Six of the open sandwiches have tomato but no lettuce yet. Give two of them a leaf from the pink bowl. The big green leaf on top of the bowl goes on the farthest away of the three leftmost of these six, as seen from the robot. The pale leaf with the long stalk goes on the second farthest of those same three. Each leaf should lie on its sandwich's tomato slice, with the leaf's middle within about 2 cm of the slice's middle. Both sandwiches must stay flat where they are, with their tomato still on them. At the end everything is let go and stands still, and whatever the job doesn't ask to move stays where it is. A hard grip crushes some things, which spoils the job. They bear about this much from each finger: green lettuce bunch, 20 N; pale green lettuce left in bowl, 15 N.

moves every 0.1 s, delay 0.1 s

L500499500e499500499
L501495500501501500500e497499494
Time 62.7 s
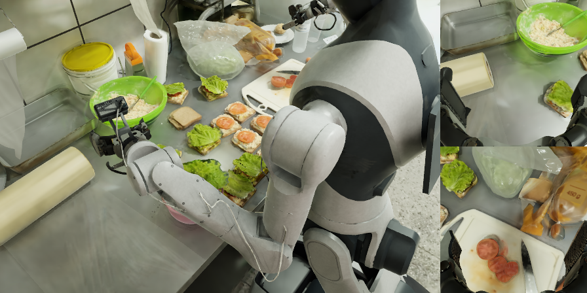C546 R559657568420554526532501595121e642668496 L432654418445527579583502556121e528683351

L502490501501502501500e493497488
L502486501501502502500e490495482
L504482503502504501500e487493477
L507479504502505501500e484490472
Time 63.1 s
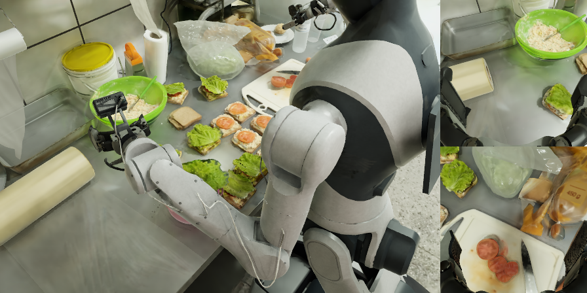C546 R559657568420554526532501595121e642668496 L433649418447524581584501554121e524681346

L509477505502505501500e481486468
L512477507501507500500e479481465
L515478510500508499500e476476463
L518479512499508497500e475471462
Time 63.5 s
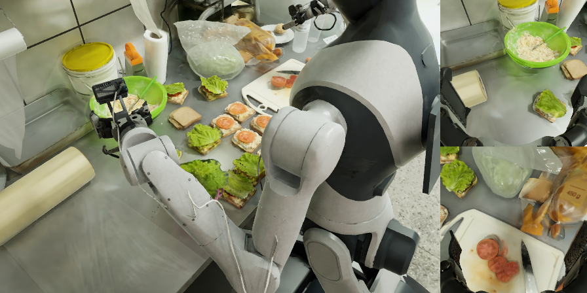C546 R559657568420554526532501595121e642668496 L437639420454521587588499547121e517675333

L522483514498509496500e474466463
L524487516497509494500e474461464
L527493517495508492500e474455466
L529498517493508491500e474449470
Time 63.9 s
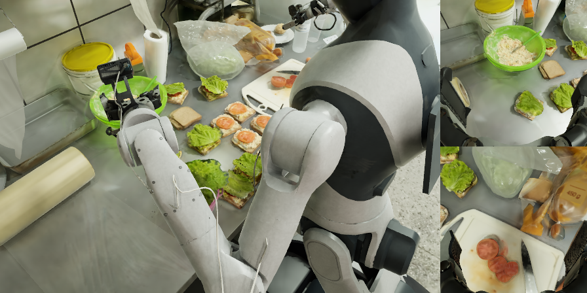C546 R559657568420554526532501595121e642668496 L446631426467525591593491536121e506660319

L530504517491507490500e474445475
L530511516489505488500e475442481
L532518514487504487500e476439487
L531525511485502487500e478437494
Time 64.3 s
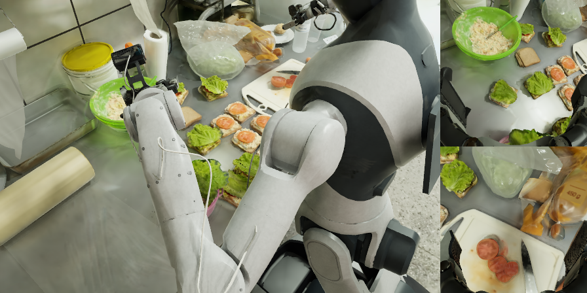C546 R559657568420554526532501595121e642668496 L458633433480541589593479530121e495638309

L530530507482501488500e479436501
L529535502481499488500e481437507
L526537497480497489500e484439513
L525540492478496490500e486442519
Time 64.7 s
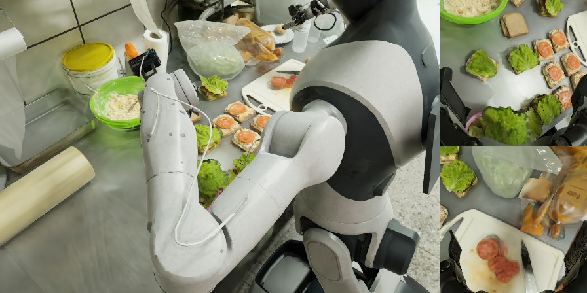C546 R559657568420554526532501595121e642668496 L470645435489564576587469538121e488612310

L523539487478495492500e489444523
L520538481478494494500e492449526
L517535477478494496500e495454528
L515533474479494497500e496460530
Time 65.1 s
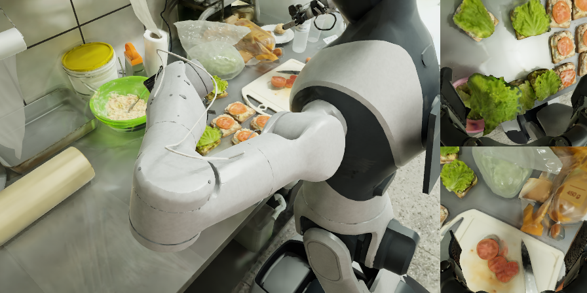C546 R559657568420554526532501595121e642668496 L479660430492585551579474555121e483591319

L513530473480494498500e498465530
L511526472481494499500e499470530
L509521474483495500500e500475527
L507517476486496500500e501480523
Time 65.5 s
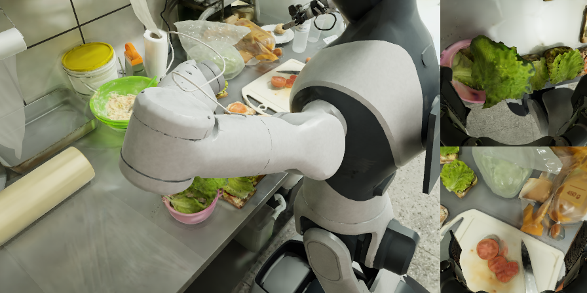C546 R559657568420554526532501595121e642668496 L483671419491596525573489568121e482577331

L505512480489497501500e501485519
L503509485491498501500e501490514
L503505491495499500500e500495509
L501502497e500498503
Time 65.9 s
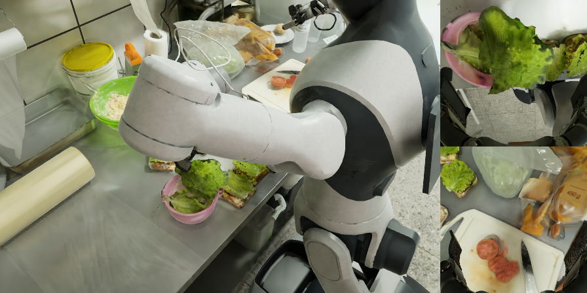C546 R559657568420554526532501595121e642668496 L485676412490599510570500572121e483571338

hold
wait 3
L503515497498500499500
L507529495497501498500
L508527494497502497500
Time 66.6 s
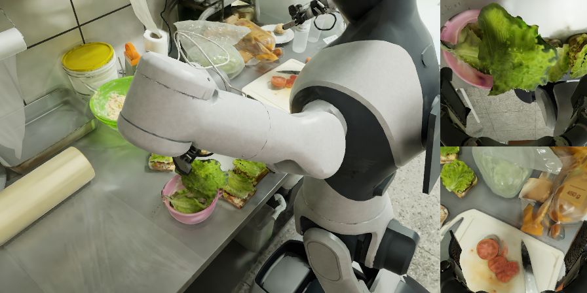C546 R559657568420554526532501595121e642668496 L486680411490599509570501572121e482571341

L505524496498501497500e494500521
L502526498e493500524
L501525496
L502521497
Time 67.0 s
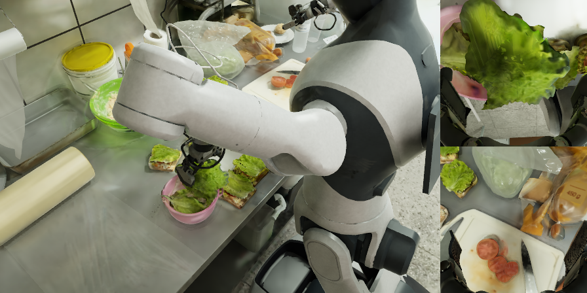C546 R559657568420554526532501595121e642668496 L487690410493599507570500571121e478573348

L499511497499501499494
L496503495499501500494e502495503
L494500494500500500488e505493500
L493500494500500500488
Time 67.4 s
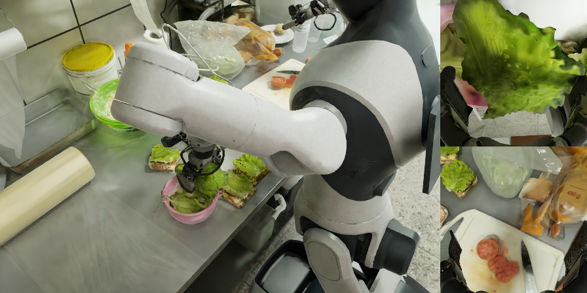C546 R559657568420554526532501595121e642668496 L487694408494600506571500570114e477574351

L493500493500500501488
L493500494500500501488
L497500497500500500488
L499499499500499499488
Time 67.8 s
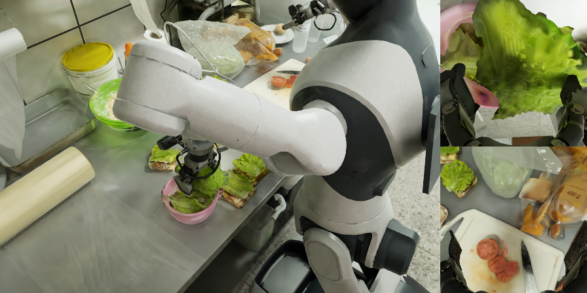C546 R559657568420554526532501595121e642668496 L484694406493600506571501570097e478573349

L500499500500500499488
L500500500500500500488
L500500500500500500488
L500500500500500500488
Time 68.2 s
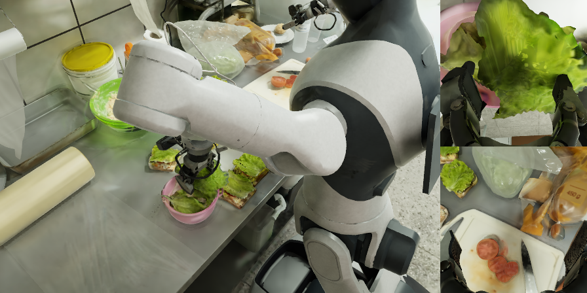C546 R559657568420554526532501595121e642668496 L484694405493600506571501570080e478572349

L500500500500500500488
L500500500500500500488
L500500500500500500488
L500500500500500500488
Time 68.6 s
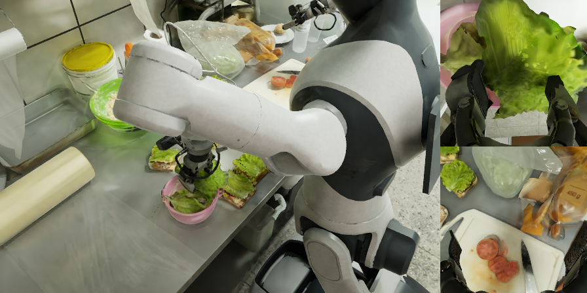C546 R559657568420554526532501595121e642668496 L484694405493600506571501570063e478572349

L500500500500500500488
L500500500500500500488
L500500500500500500488
L500500500500500500488
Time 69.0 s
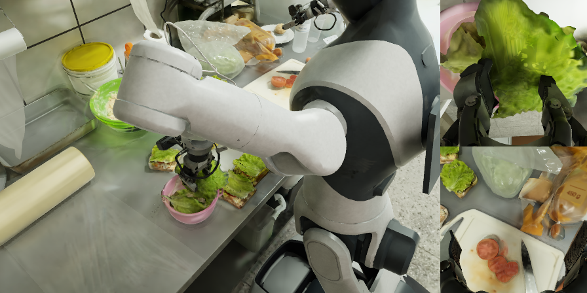C546 R559657568420554526532501595121e642668496 L484694405493600506571501570049e478572349

L500500500500500500489
L500500500500500500494
L500500500500500500494
L500492500500500500494
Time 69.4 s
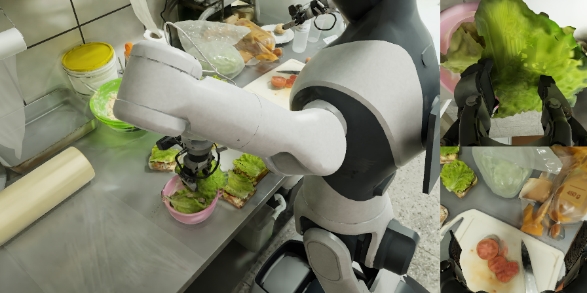C546 R559657568420554526532501595121e642668496 L484694405493600506571501570048e479572348

L500485500500500500504
L499471501
L500461501
L498474503
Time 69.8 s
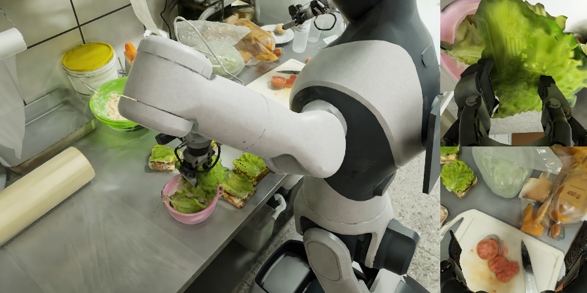C546 R559657568420554526532501595121e642668496 L485686405494600505571501570048e482569345

L498491502
hold
hold
hold
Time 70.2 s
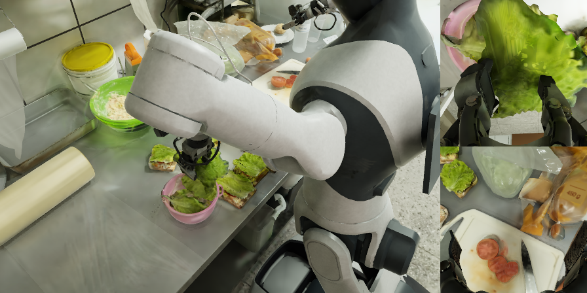C546 R559657568420554526532501595121e642668496 L484682405493600506571501570048e485566343

hold
L503500515
L507500530
L508500537
L505500522
L504500522
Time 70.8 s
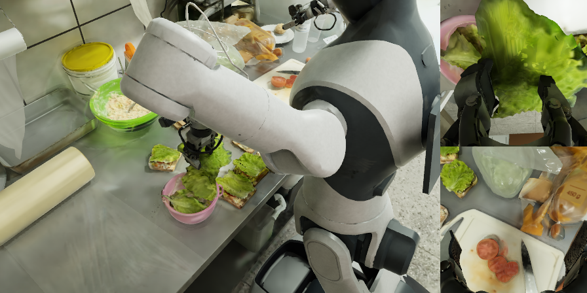C546 R559657568420554526532501595121e642668496 L487681416494600506571501571048e482566353

L506500530500501500500
L508500537e503496540
L505501522e505494527
L504500522
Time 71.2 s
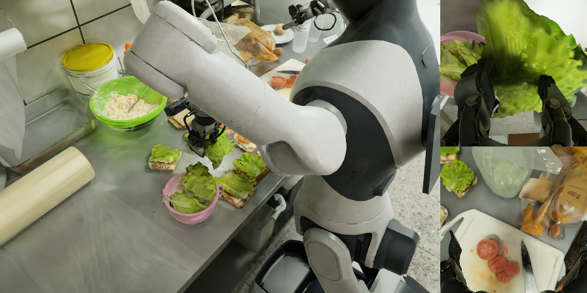C546 R559657568420554526532501595121e642668496 L489681427494600506571500570048e482566364

L506500530
L508500537501502501500
L505500523
L506500523e509497525
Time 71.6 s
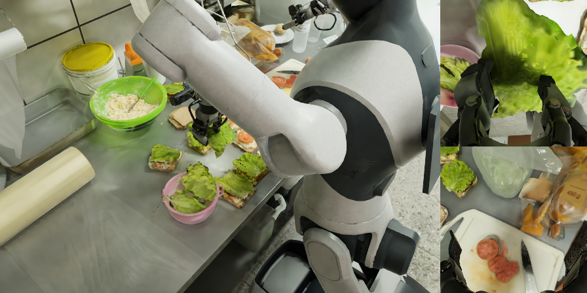C546 R559657568420554526532501595121e642668496 L491681438493600506572500569048e483566375

L507500530e513498532
L507500536
L505501522
L506501522
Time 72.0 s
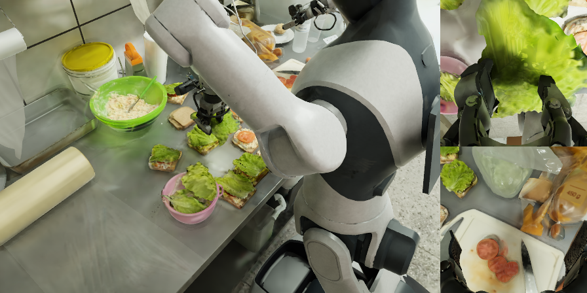C546 R559657568420554526532501595121e642668496 L494681449493600507572500569048e487566386

L508500530499501500500
L510499538e516505532
L506500523e513501521
L505501522
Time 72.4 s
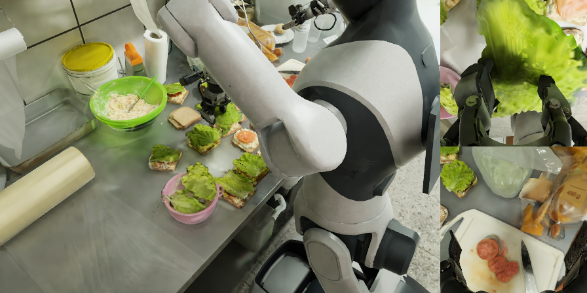C546 R559657568420554526532501595121e642668496 L496681460493600506573501569048e491568395

L506501529
L510501536
L507501522
L506505522500502500500
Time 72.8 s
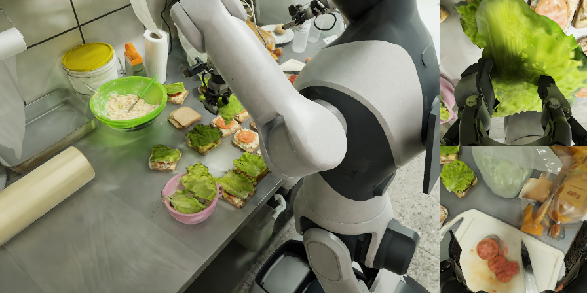C546 R559657568420554526532501595121e642668496 L499681471493600506573501568048e495571404

L507508529e515513525
L509511535e517518528
L506521525
L504532515
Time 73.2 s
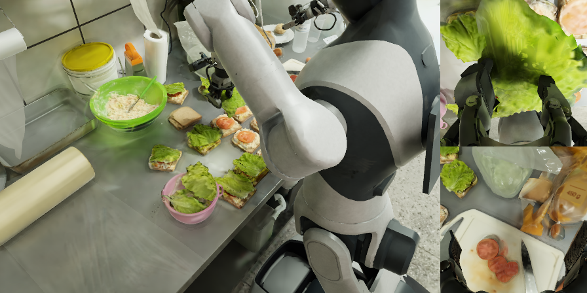C546 R559657568420554526532501595121e642668496 L501684482493600506574501567048e500577412

L503535509
L503521506
L501517502
L500519501
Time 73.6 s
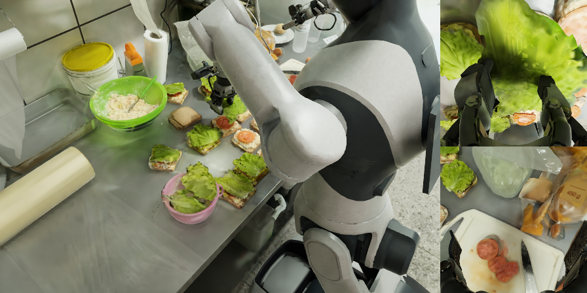C546 R559657568420554526532501595121e642668496 L502695486493600506574501567048e500585417

L501521499e493517503
L501517500e493516502
L502513501
L501508501
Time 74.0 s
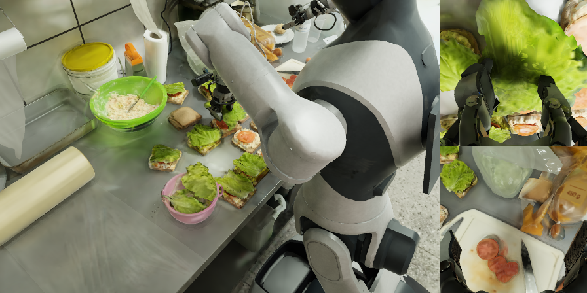C546 R559657568420554526532501595121e642668496 L502702485493600506574501567048e498591419

L501507501
L501508501
L501509500
L501508500
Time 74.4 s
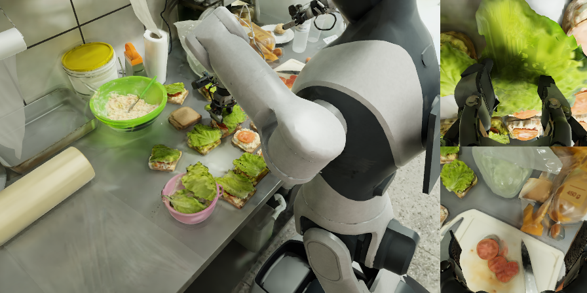C546 R559657568420554526532501595121e642668496 L502704486493600506574501568048e498593419

L500508501
L500505501e496507499
L501503500500500500519e495505498
L503501501501500499519
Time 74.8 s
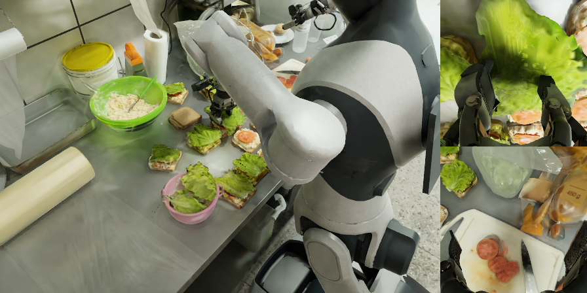C546 R559657568420554526532501595121e642668496 L502707486493600506574502567050e497595420

L502500500500500500513
hold
hold
hold
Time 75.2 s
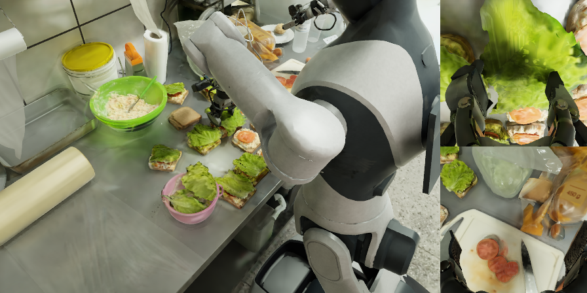C546 R559657568420554526532501595121e642668496 L502707486493600506574501567066e497594419

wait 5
L500477500
L500454500
L495443497
L493446489
L491465477501497501500
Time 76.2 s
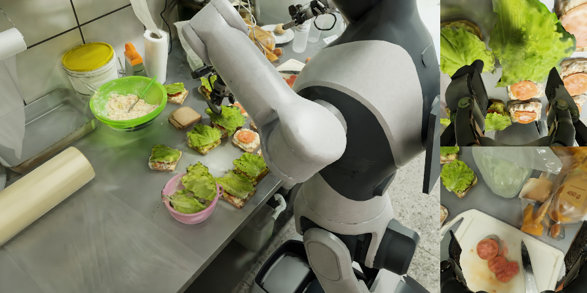C546 R559657568420554526532501595121e642668496 L502690484493600505574501567066e497584414

L489483470502495501500
L489493464501495501500
L493495477501497500500e501481485
L494497478501497500500e505481487
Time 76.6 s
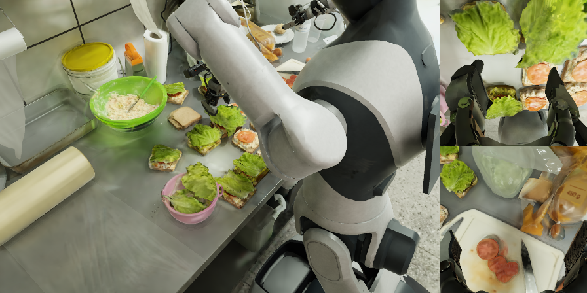C546 R559657568420554526532501595121e642668496 L499683473492599507570501572066e492575404

L486499470500495503500
L486500463500495501500
L492500476500497500500
L492500476500497500500e501488486
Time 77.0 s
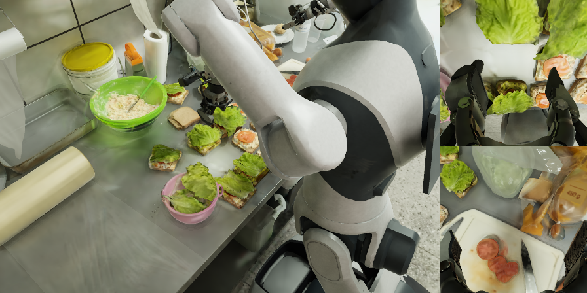C546 R559657568420554526532501595121e642668496 L495683462490599507566501575066e491569397

L490500470501496501500e501485481
L485499463500494502500
L492499476500496501500
L492500477501497501500
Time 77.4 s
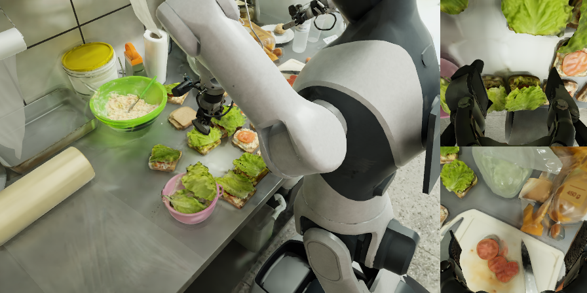C546 R559657568420554526532501595121e642668496 L491683451488599507562501579066e490565389

L490500470501496501500
L488500463500494500500
L493500477500496500500e502492484
L492500477501497500500e502492484
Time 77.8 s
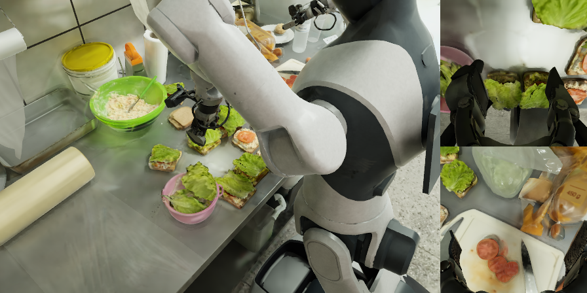C546 R559657568420554526532501595121e642668496 L488683439487599507557501582066e488562380

L489500470501496501500
L488500463501494501500
L493500477501497501500
L493500477500497501500
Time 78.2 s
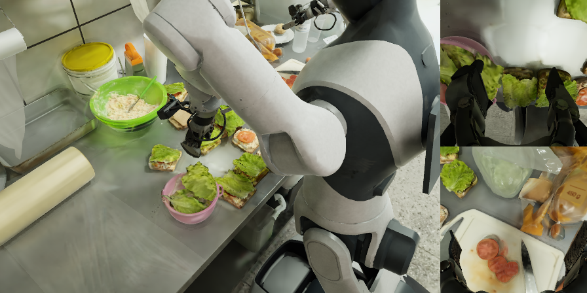C546 R559657568420554526532501595121e642668496 L484684428485599508553501585066e488560372

L490500470501496501500
L489500464501494500500
L493500477500496500500
L493500478501497501500
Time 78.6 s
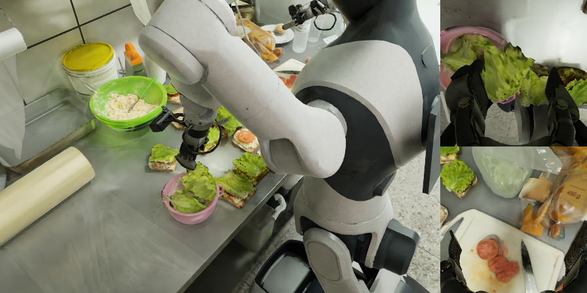C546 R559657568420554526532501595121e642668496 L480684417484598508548501587066e489559362

L491500470501496501500
L491501465501494500500
L493500477501496500500
L495500482501497500500
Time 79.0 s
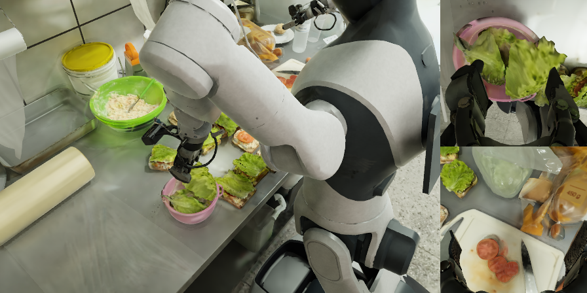C546 R559657568420554526532501595121e642668496 L477684406482598508544501590066e490558353

L495500482501497500500
L496501482500497500500
L497500486
L498500489501498500500e503502487
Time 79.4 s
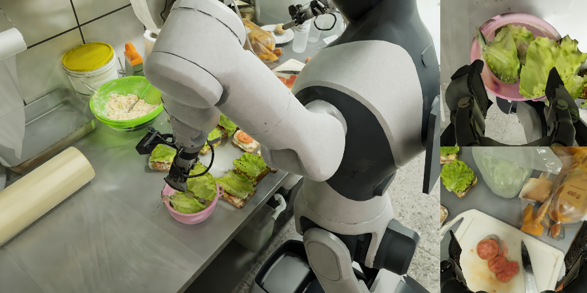C546 R559657568420554526532501595121e642668496 L474684399481598508541501591066e492558347

L498500491e502502488
L499500492
L499500493
L499501493500498500500
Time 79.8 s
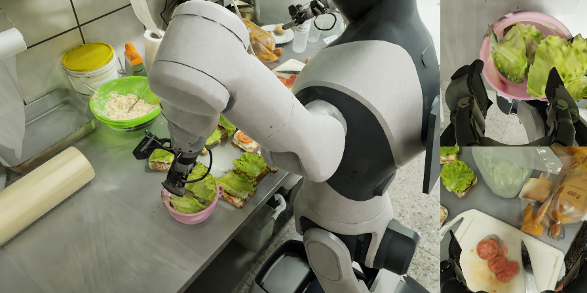C546 R559657568420554526532501595121e642668496 L473684396480598508540500592066e493558344

L499501493
L500500495
hold
hold
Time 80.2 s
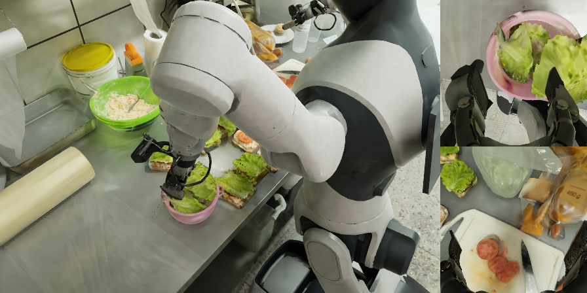C546 R559657568420554526532501595121e642668496 L472684394480598507538501592066e494558343

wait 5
L502511499498499494500
L504521498496499488500
L503524498495499487495
L502523498494500487495
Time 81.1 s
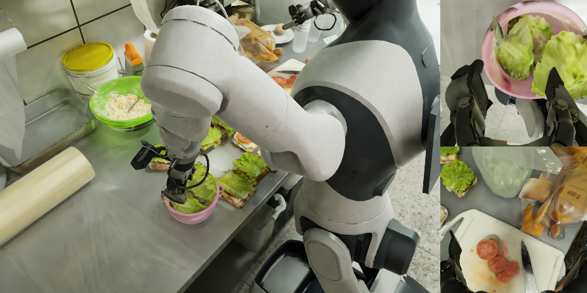C546 R559657568420554526532501595121e642668496 L474689393491600504537500593065e490561346

L501521499497500493495
L499519499
L501513500
L500508501
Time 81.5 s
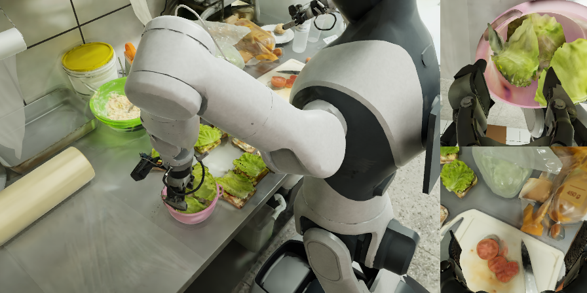C546 R559657568420554526532501595121e642668496 L475697392500600500537500593060e483566351

L500504501
L500503501
L500502501500500500495
L500501501500500500495
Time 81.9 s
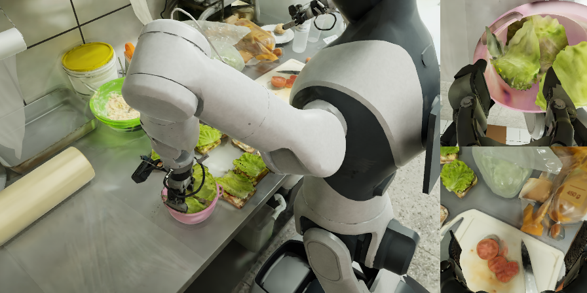C546 R559657568420554526532501595121e642668496 L475698392500600500537500593059e482567351

L499500501500500500493
L499500501500500500493
L499500501500500500493
L500500500500500500493
